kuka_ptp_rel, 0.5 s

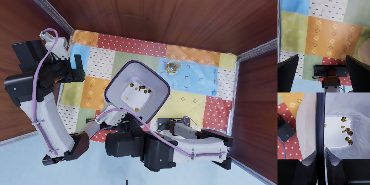R joints 83 79 97 -73 27 21, 98 50 313, 50 46 -73, 77 -63 13, 12. L joints 11 85 109 -87 4 10, 270 277 311, 45 1 -89, 1 -100 -1, 86. Camera 151 -5 869, 6 0 -100, -1 -100 0

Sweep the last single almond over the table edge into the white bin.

R: PTP_REL {A1 -2.53, A2 -0.70, A3 -13.03, A4 11.56, A5 1.86, A6 -0.39}
R: GRIP(0.0)
L: PTP_REL {A1 0.24, A2 0.08, A3 0.08, A4 -0.01, A5 -0.17, A6 0.01}
L: GRIP(87.0)
